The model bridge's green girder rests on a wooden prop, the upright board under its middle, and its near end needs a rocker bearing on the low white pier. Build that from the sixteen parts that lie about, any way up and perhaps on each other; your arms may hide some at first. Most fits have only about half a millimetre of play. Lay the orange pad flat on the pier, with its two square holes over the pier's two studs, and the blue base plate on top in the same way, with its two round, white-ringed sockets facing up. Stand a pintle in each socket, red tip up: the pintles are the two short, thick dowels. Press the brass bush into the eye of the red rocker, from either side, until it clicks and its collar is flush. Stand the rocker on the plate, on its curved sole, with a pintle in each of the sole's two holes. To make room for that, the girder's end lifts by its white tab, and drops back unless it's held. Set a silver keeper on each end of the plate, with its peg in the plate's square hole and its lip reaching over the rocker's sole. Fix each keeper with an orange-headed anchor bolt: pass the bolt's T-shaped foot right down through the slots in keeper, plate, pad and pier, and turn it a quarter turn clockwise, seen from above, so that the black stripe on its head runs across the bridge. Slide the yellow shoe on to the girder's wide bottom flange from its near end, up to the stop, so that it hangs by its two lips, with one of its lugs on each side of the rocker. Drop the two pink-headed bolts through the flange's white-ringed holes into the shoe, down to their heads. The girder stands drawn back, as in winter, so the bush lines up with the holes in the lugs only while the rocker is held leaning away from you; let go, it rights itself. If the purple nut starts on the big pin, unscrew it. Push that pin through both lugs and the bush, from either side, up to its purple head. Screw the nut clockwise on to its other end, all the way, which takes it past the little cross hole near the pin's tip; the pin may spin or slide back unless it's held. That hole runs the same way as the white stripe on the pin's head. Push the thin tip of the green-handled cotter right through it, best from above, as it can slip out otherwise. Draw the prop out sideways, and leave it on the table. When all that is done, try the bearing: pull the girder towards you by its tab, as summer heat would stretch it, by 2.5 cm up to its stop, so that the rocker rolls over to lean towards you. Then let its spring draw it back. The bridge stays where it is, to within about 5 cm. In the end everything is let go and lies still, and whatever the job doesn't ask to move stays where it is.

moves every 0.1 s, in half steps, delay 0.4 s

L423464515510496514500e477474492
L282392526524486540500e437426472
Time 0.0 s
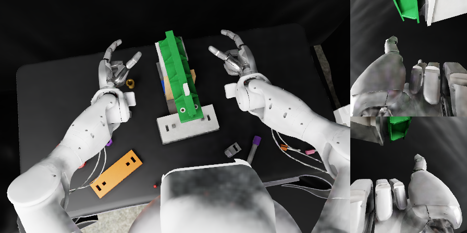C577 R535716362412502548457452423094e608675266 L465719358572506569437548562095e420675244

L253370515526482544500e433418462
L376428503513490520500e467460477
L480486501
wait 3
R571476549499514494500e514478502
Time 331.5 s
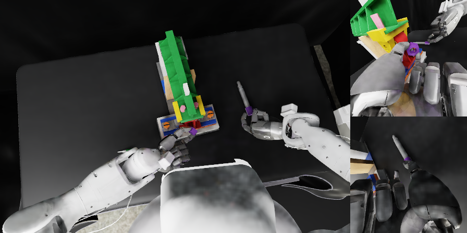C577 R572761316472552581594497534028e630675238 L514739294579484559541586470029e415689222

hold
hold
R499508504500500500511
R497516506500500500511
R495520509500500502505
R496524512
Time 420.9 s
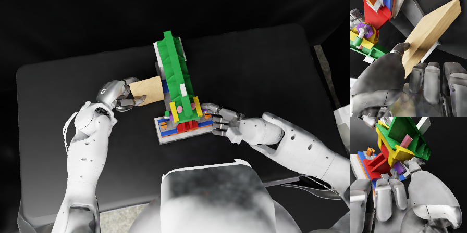C577 R524733313405502532499400505032e624682243 L472745331575564518477500597023e434706221

L492498499
L494496497
L494498497
L494498499
L494496499
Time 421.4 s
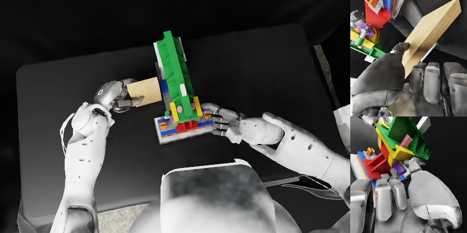C577 R524733313405502532499400505032e624682243 L470745331575564518477500597023e433705220

L494496497
L494498497
L494498499
L492496499
L496496499
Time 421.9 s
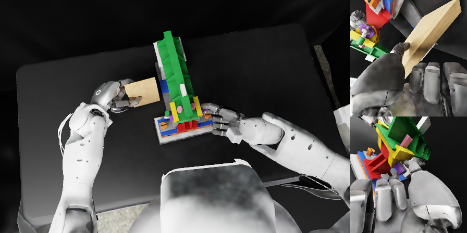C577 R524733313405502532499400505032e624682243 L468745330575564518477500597023e432705220

hold
hold
hold
hold
L500500500
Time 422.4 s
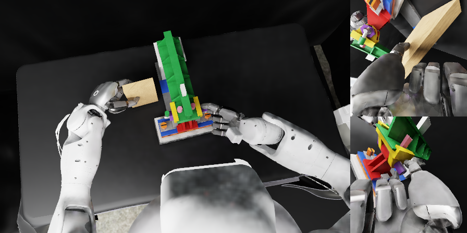C577 R524733313405502532499400505032e624682243 L466745330575564518477500597023e431705220

L500504500500500502500
L500506500
L500504500
L500504500
L500504500
L500504500
L500504502
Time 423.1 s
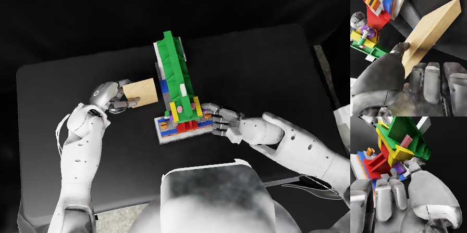C577 R524733313405502532499400505032e624682243 L466746330574564518477500597023e431705220

L500502502500500502517
L500500500502500502517
L500500500500500500509
hold
hold
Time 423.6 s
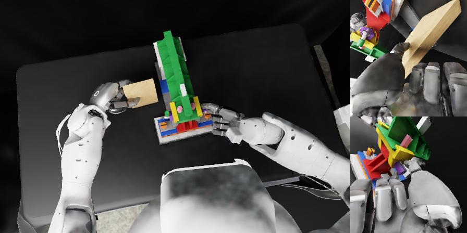C577 R524733313405502532499400505032e624682243 L466747330574565518477500597025e432705220

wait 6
R525500480e521484483
R568498439e554450454
R573500432e556440450
R539502468e526468476
R511500496
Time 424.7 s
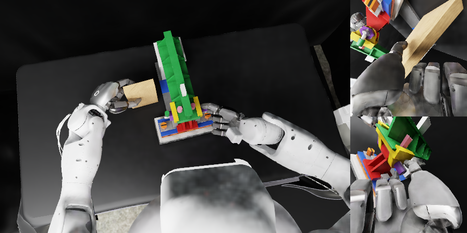C577 R525733312405502531499400505032e625681242 L466747330574565518477500597035e432705220

hold
hold
hold
L500488500
L500476500
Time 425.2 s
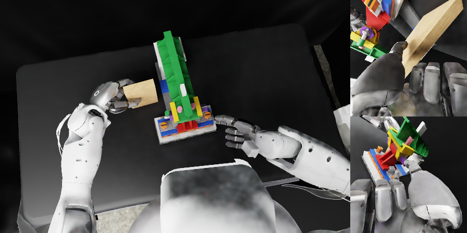C577 R536733302405502532499400505032e632673235 L466747330574565518477500597035e432705220

L498474500
L498474500
L500472500
L500472500
L498482498
L498482498
L500474500
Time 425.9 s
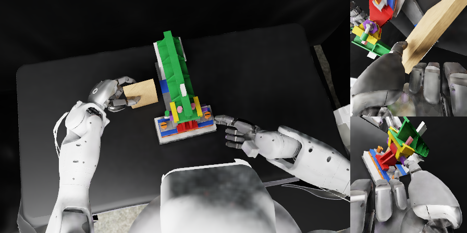C577 R536733302405502532499400505032e632673235 L467740330574565518477500597035e430704219

L500472500
L500472500
L500472500
L500472500
L500480500
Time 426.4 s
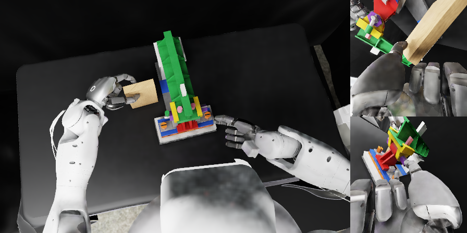C577 R536733302405502532499400505032e632673235 L467734330574565518477500597035e428703218

L498492500
hold
hold
hold
hold
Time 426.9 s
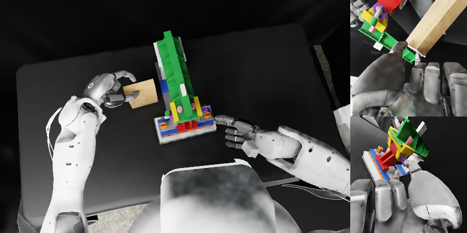C577 R536733302405502532499400505032e632673235 L467728330574565518477500597035e427703217

L518488501502500498500e502502498
L561460499505498495500e507506495
L605428490508498489500e513512492
L632406471507498483500e516514490
L632402455503498480500e516514490
L608416452501500480500e515512492
L564448465500500486500e511508496
L524480486e504504499
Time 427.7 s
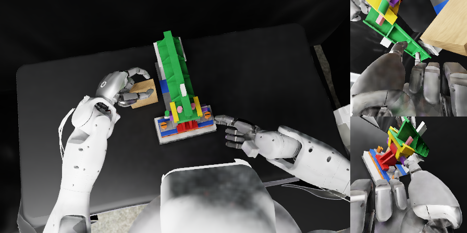C577 R536733302405502532499400505032e632673235 L483716328578559521476498597035e429704217

L504496499
hold
hold
hold
L502504500500500500509
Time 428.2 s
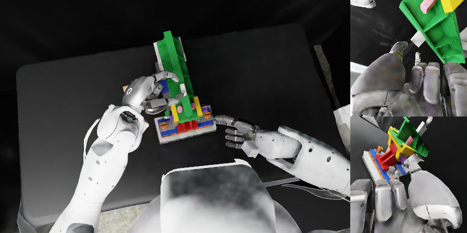C577 R536733302405502532499400505032e632673235 L502701320584550522475500597035e431706215

L506510501500500500509
L506510501
L504508501
L504508503
L506508501
L504508501
L504508501
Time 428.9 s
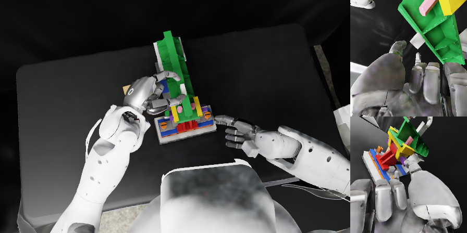C577 R536733302405502532499400505032e632673235 L503702320584550522475500597043e432707215

L504506501
L502504500
L502504500
L504506503
L504506503
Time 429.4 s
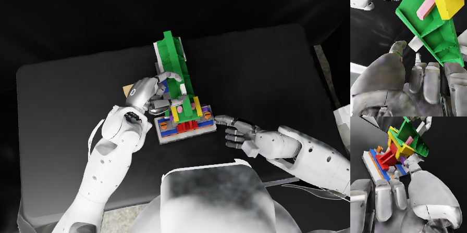C577 R536733302405502532499400505032e632673235 L505704320584550522475500597043e433707215

L504506501
L504506501
L504506501
L504506501
L502506500
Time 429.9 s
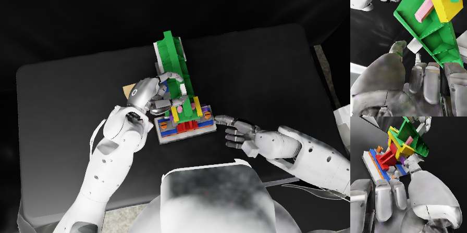C577 R536733302405502532499400505032e632673235 L505706320584550522475500597043e433707215

L500502500500502500474
L500500500500502500474
L500500500500500500492
L500502502500498500494
L500502502500500502494
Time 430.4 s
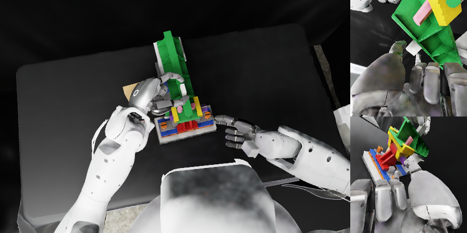C577 R536733302405502532499400505032e632673235 L506707321584549521475500597036e434708215

L498500502500500502494
L498500502500498500504
hold
hold
hold
L501502496
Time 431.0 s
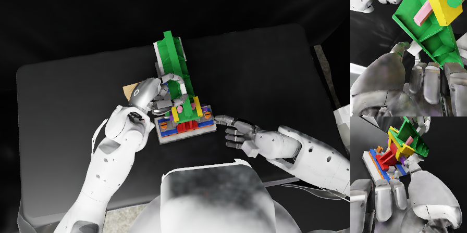C577 R536733302405502532499400505032e632673235 L506707320584550521476500597028e434708215

L502502490
L502500490
L501502492
L502502490
L502502490
L501502492
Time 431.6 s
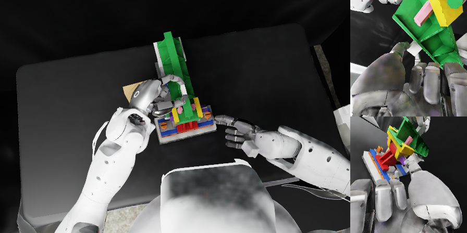C577 R536733302405502532499400505032e632673235 L507707319584549522475500597027e434708214

L501502492
L501502492
L501500492
L501500492
L501502494
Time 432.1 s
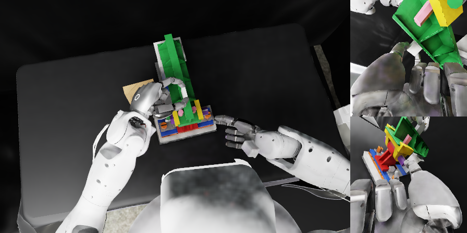C577 R536733302405502532499400505032e632673235 L507707317584549522475500597027e434708213

L501502494
L501500494
L501502492
L501502492
L501500494
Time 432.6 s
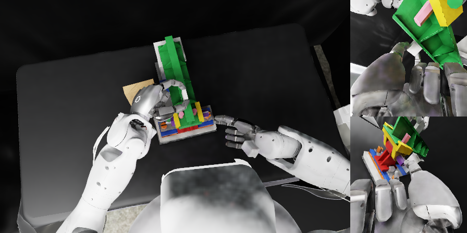C577 R536733302405502532499400505032e632673235 L508707316584549522475500597027e433708211

hold
hold
hold
hold
L501502496
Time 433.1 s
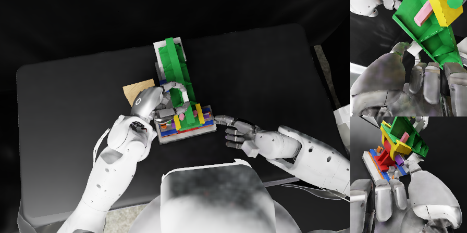C577 R536733302405502532499400505032e632673235 L508707314584549522475500597027e433708210

L501502496
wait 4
L500500502
L497500506
L497502508
L499502508
L499500506
L499500506
L499500506
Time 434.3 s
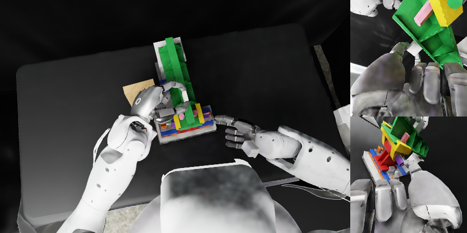C577 R536733302405502532499400505032e632673235 L508707315584549522475500597027e433708211

L497500506
L497502506
hold
L499500504
L499500506
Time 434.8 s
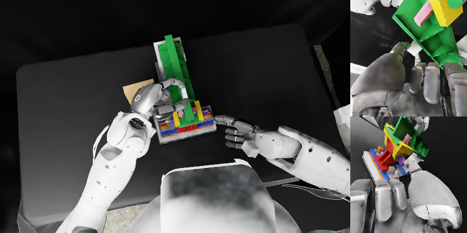C577 R536733302405502532499400505032e632673235 L507707317584549522475500597027e433708212

L499500506
L499500506
L497502506
hold
L500500500500502500520
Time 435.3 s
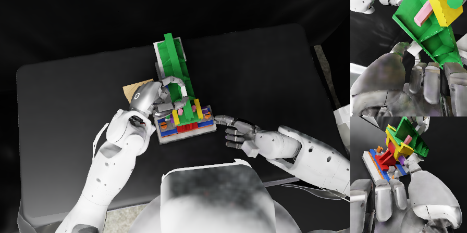C577 R536733302405502532499400505032e632673235 L507707319584549522475500597027e434708213

L500500500500502500520
L500500498500500500509
hold
hold
hold
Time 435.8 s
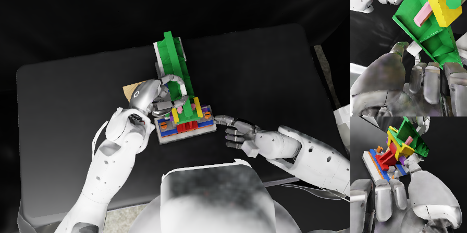C577 R536733302405502532499400505032e632673235 L506707320584549522475500597032e434708214

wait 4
L500488500
L500476500
L500474500
L500474500
L500472500
L500484500
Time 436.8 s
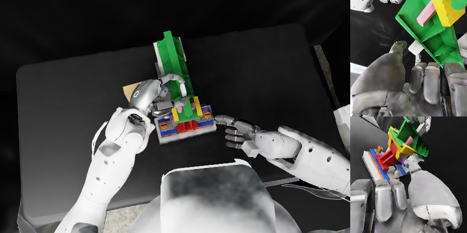C577 R536733302405502532499400505032e632673235 L506705319584549522475500597041e434708214

L500486500
L500478500
L500472500
L500472500
L502472500
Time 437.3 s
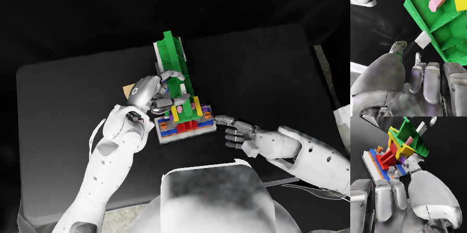C577 R536733302405502532499400505032e632673235 L506699319584549522475499597041e433707216

L502484500
hold
hold
hold
hold
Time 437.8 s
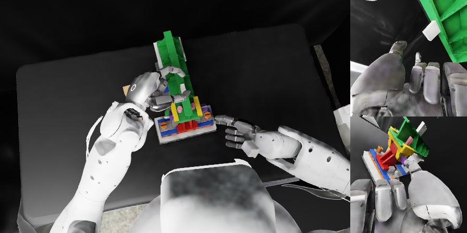C577 R536733302405502532499400505032e632673235 L506693320584549522475499597041e433706218

hold
hold
hold
hold
hold
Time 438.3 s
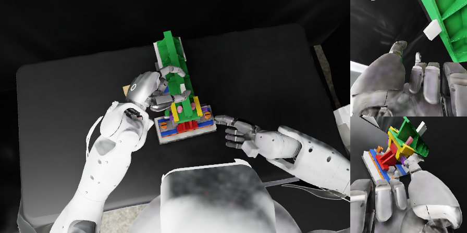C577 R536733302405502532499400505032e632673235 L507692320584549522475500597041e433706218

hold
hold
hold
hold
hold
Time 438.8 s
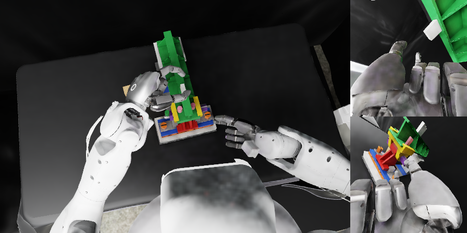C577 R536733302405502532499400505032e632673235 L507692319584549522475500597041e433706218

done
